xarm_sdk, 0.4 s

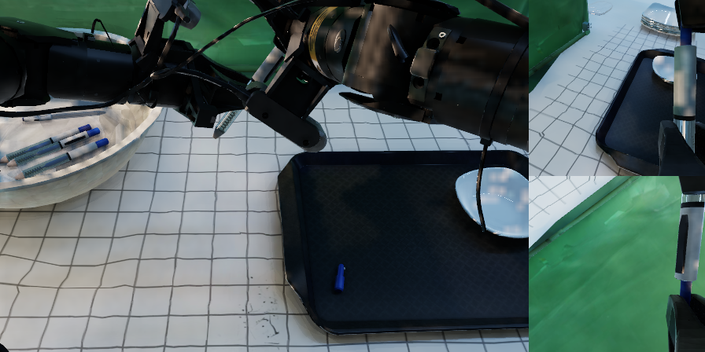R 430 6 281, 89 19 -42, 9 81 57, 6. L 412 59 220, 33 -87 -37, -92 -38 9, 13. Camera 9 48 518, 67 -3 -74, -1 -100 3
right.set_servo_cartesian([430.1, 5.9, 280.8, 126.5, 44.6, 129.8])
right.set_gripper_position(50)
left.set_servo_cartesian([411.9, 58.5, 219.5, 166.4, -67.7, -54.7])
left.set_gripper_position(113)

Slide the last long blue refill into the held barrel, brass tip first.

right.set_servo_cartesian([428.5, 9.6, 274.3, 127.2, 44.7, 130.2])
right.set_gripper_position(0)
left.set_gripper_position(0)
